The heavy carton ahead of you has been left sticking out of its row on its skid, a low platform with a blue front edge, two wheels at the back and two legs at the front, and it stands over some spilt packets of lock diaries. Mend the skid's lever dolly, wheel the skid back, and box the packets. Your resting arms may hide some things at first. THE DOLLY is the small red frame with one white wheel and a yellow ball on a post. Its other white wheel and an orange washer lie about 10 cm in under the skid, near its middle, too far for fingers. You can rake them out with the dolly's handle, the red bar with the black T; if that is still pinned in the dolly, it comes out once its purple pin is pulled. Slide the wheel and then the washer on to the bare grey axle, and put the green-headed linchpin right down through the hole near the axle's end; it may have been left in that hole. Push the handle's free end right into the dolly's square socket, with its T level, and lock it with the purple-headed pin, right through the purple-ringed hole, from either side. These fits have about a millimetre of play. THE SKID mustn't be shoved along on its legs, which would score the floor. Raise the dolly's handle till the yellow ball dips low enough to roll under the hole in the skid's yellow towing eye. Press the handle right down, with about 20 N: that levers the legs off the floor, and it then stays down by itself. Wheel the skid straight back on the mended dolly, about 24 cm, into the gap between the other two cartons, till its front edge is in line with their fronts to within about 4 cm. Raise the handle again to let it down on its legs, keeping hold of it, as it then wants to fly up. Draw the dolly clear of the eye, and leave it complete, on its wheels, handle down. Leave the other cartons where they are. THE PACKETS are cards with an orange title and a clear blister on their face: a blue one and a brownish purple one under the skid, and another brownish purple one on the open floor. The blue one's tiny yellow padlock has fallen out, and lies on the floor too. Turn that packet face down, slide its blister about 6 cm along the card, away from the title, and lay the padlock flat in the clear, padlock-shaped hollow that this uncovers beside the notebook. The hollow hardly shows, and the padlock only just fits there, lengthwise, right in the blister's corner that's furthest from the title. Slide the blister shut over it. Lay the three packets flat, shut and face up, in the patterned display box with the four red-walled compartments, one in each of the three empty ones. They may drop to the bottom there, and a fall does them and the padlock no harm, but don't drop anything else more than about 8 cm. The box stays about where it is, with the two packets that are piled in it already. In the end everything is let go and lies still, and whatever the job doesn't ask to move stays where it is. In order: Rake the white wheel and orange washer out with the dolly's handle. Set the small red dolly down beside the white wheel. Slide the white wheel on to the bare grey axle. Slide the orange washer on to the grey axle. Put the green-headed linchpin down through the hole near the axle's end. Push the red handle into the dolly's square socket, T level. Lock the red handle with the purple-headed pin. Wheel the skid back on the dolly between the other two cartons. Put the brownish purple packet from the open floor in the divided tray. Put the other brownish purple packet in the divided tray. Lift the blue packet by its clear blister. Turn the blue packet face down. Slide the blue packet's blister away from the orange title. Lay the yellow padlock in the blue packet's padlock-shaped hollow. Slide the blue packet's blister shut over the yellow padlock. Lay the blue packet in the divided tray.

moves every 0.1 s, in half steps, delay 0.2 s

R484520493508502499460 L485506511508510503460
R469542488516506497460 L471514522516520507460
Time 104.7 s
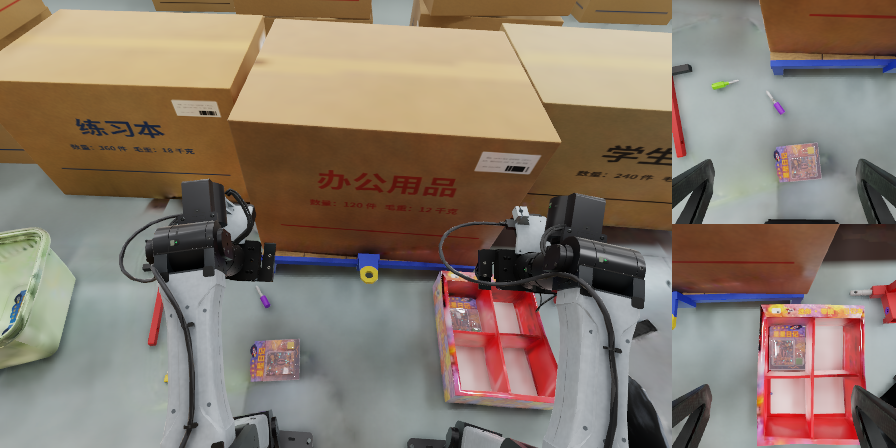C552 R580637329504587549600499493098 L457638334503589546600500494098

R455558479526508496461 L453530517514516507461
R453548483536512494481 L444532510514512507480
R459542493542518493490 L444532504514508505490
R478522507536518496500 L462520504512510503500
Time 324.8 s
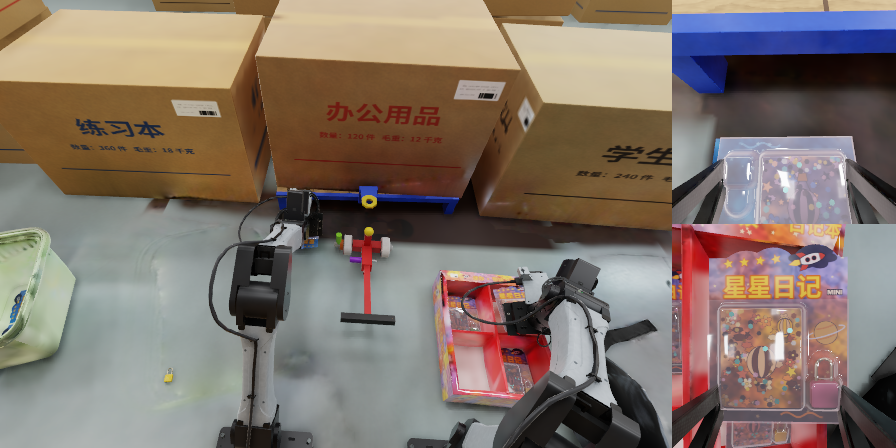C552 R611685324520594529598480495080 L477704413503571570600501495080

R491510521
R493516522
R497520522500504498490
R501526516
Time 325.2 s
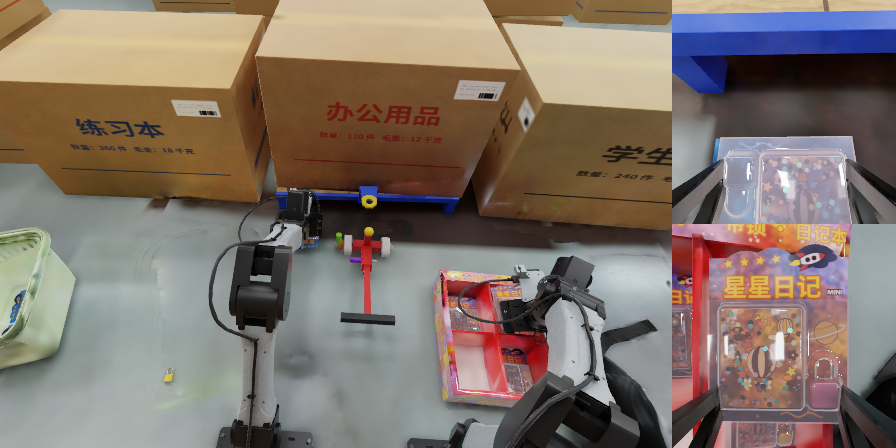C552 R609685325520594529598480495080 L477704413503571570600501495080

R503528512
R503530510
R501528508498502498490
R500530506496502500490
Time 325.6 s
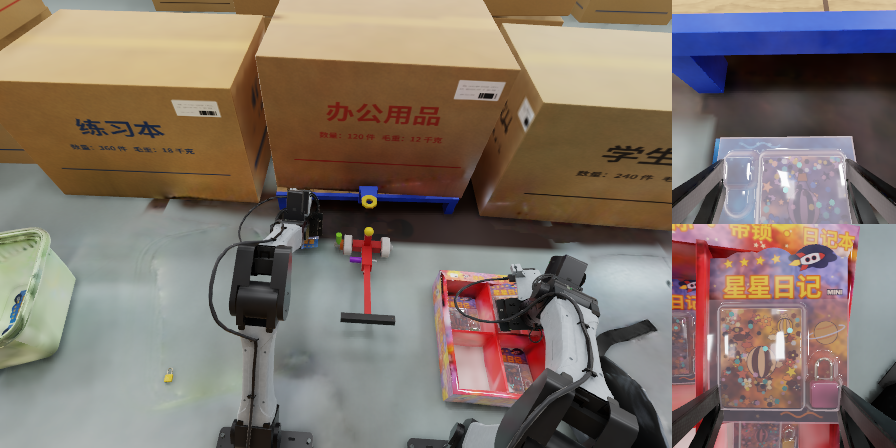C552 R609686327521593529598480495080 L477704413503571570600501495080

R498532504
R500528506
R498524506
R500520506
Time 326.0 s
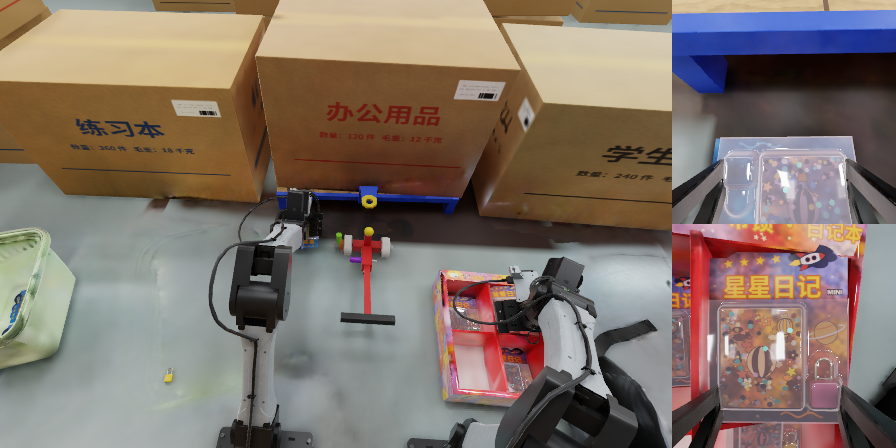C552 R609688326521593529598480495080 L477704413503571570600501495080

R500518506
R500518506
R500518506
R498516506
R500508504
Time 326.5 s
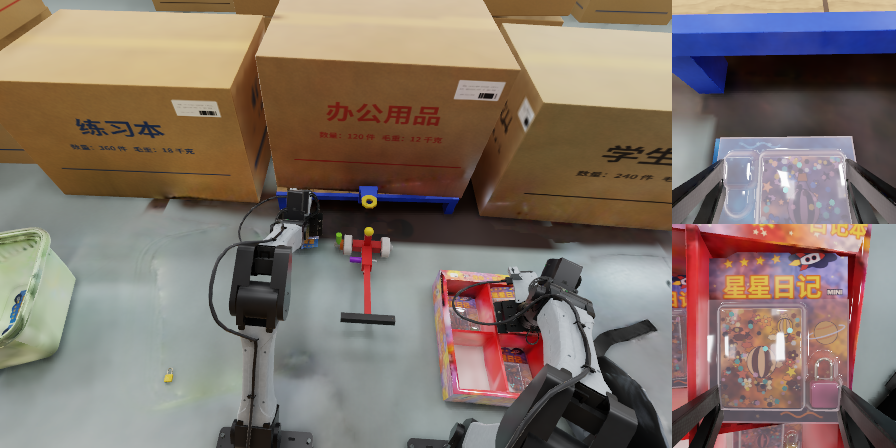C552 R609690327521594528598480495080 L477704413503571570600501495080

hold
hold
R502500502500500500514
R502500502500500500509
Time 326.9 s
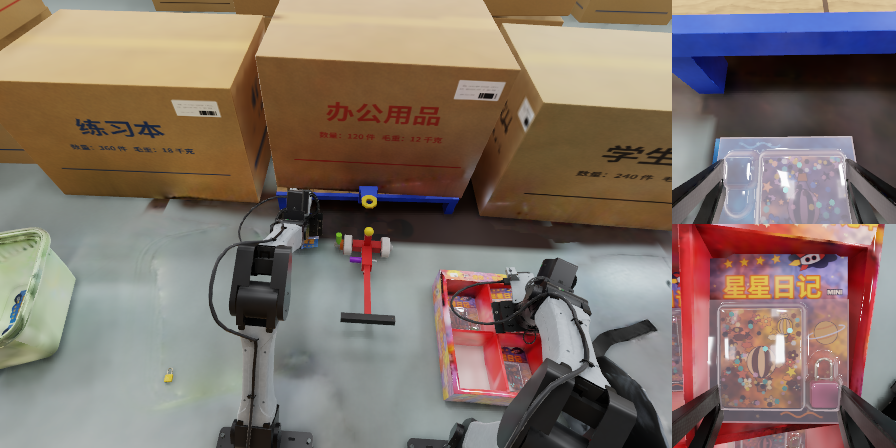C552 R608691327520594527598480495080 L477704413503571570600501495080

R502498502500500500508
R496500496
R496500496
R496500496
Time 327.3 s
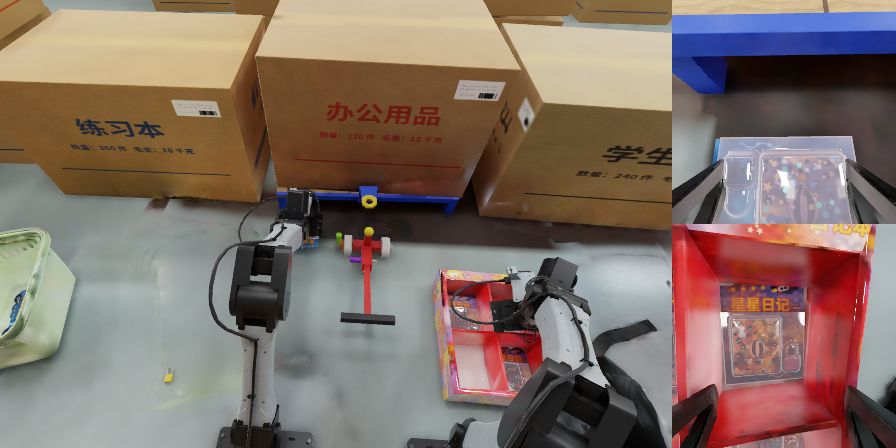C552 R609691328522594528598479494089 L477704413503571570600501495080

R496500496
R496500496
R493496490496498504500
R489492485494498504500
R491480487494500504500
R491472489494500504500
R493460490
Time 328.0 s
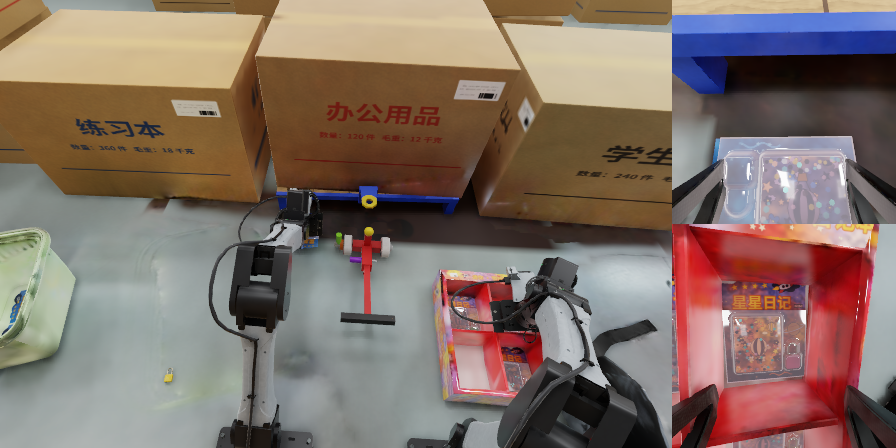C552 R609691327520594526598480494089 L477704413503571570600501495080

R493454490
R500442500504500498500
R507432510508500494500
R507442510510500493500
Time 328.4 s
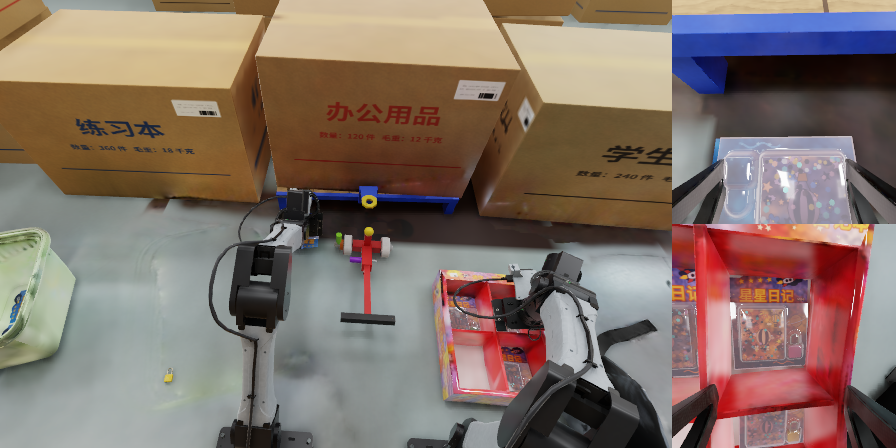C552 R608686326518596523598483495089 L477704413503571570600501495080

R504460506508500494500
R500480498
R500484498
R500484500
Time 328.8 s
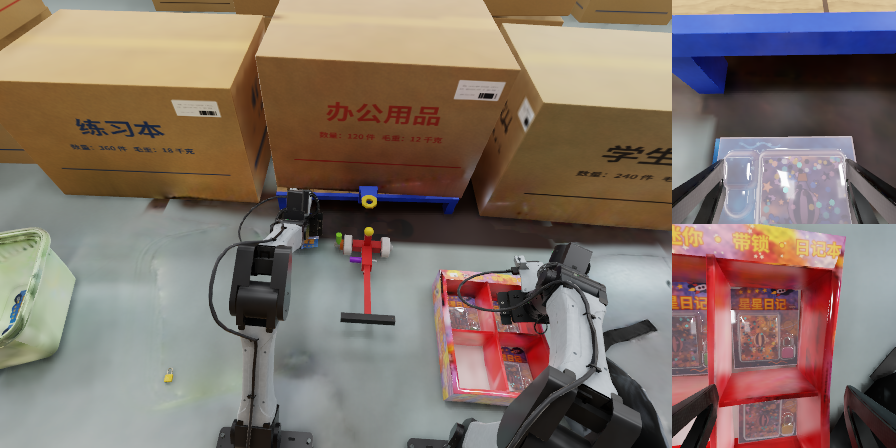C552 R609681327519595525598481495089 L477704413503571570600501495080

R502484500
R502484502
R502490500
R504494502
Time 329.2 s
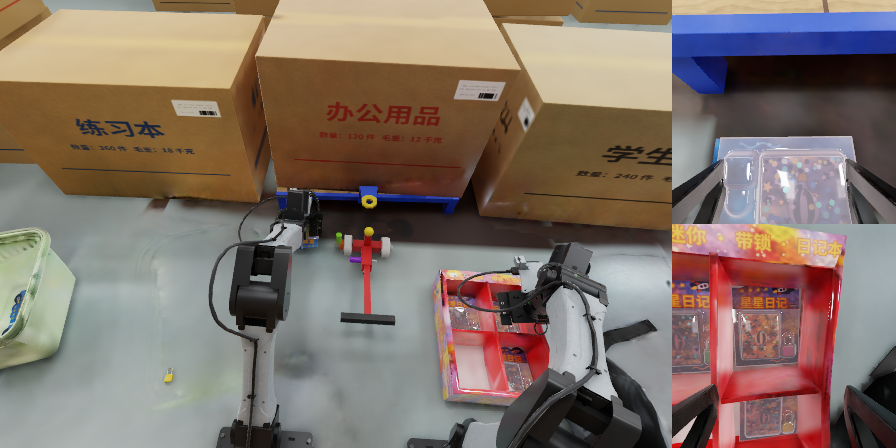C552 R608679327520594527598481495089 L477704413503571570600501495080

R504498502
hold
hold
R492494531508488499460 L499490486492500501490
R482490559518476499460 L496480474484500501490
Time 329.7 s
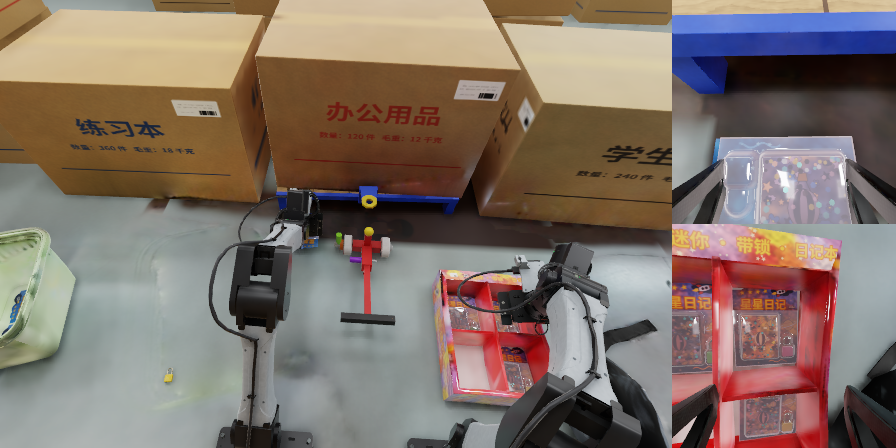C552 R608679327520594527598480495089 L477704413503571570600501495080

R482490563518474499460 L496476472484500501490
R476494570518472501477 L493446478490496499490
R474498570518472501487 L489416485496492498490
R467502578518468503500 L487384491500490496490
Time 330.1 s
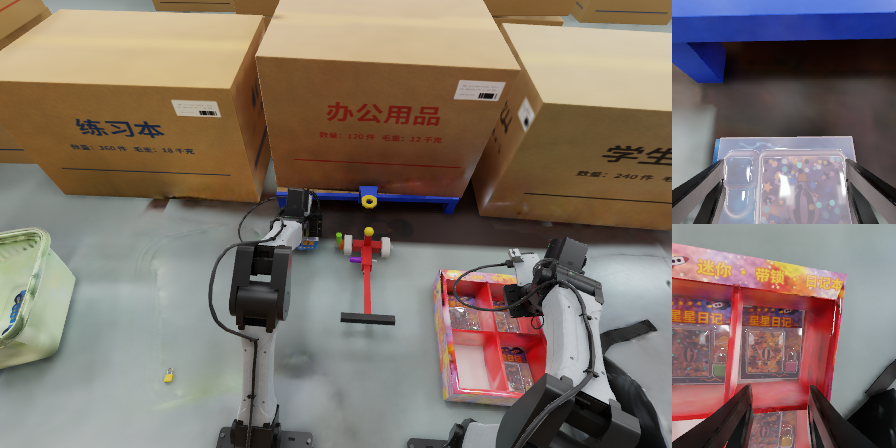C552 R606676334519592535598479502029 L477705411503577564600501495080

R474506562514474503500 L488384495504490496490
R474506564514472501500 L476382500510482495490
R472502566514472501500 L464392500512474493490
R465502576516468501500 L454396503514466493490
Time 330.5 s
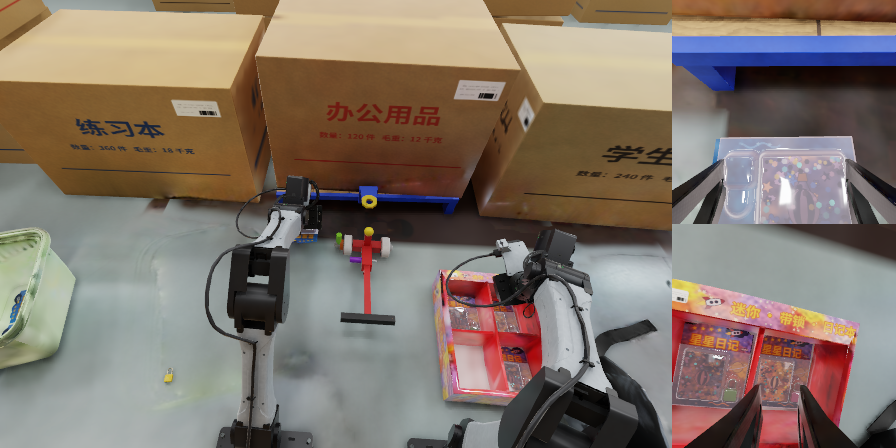C552 R601676341514589543597479511027 L477694411503577564600500496080

R474502562514474501500 L462412500512472493490
R470502566516472501500 L450426497514466493490
R463500573518466503500 L437440494511460491490
R459500575518466503500 L435448492512460493490
